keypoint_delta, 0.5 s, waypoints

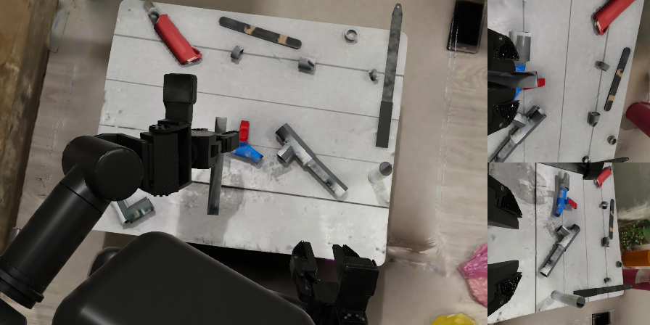R 132 1143 43, -5 74 67, 99 14 -8, 40. L -44 1192 247, 32 89 34, 95 -29 -14, 18. Camera 1330, 0 99 16, 100 0 0

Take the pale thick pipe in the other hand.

R499500500505502498496501499 L598487426534471507572469505
